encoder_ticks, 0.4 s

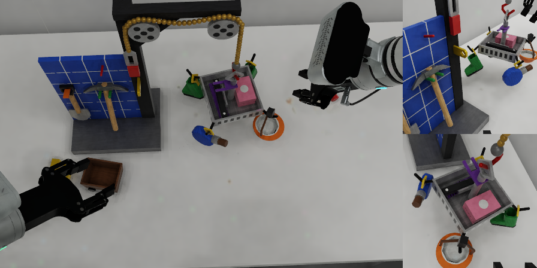R joints 63 72 22 77 87 -31 -206, 457 -136 152, 36 33 -87, 90 -36 24, 28. L joints -24 -60 -3 -90 117 32 3, 317 205 141, 53 -61 -59, -76 -65 0, 53. Camera 102 53 794, 39 -2 -92, -6 -100 0
2765,2863,2300,2920,3044,1692,-301,28,1770,1364,2016,1025,3380,2408,2082,53

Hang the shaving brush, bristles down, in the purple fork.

2544,2923,2364,2893,2701,1805,109,28,1770,1364,2016,1025,3380,2408,2082,53
